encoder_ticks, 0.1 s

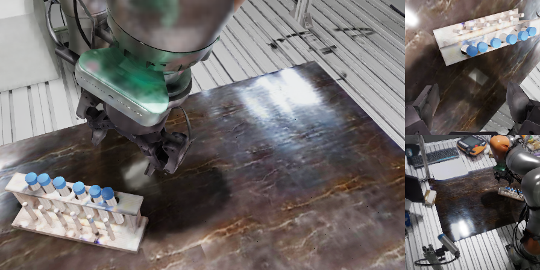R joints 3 36 0 -76 -13 84 56, 520 -57 190, -25 -23 -94, -72 -61 34, 78. Camera 866 -88 607, -60 27 -75, 41 91 0
2084,2453,2050,1187,1904,3007,2681,78

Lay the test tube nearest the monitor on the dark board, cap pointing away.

2109,2506,2046,1227,1870,3044,2825,78
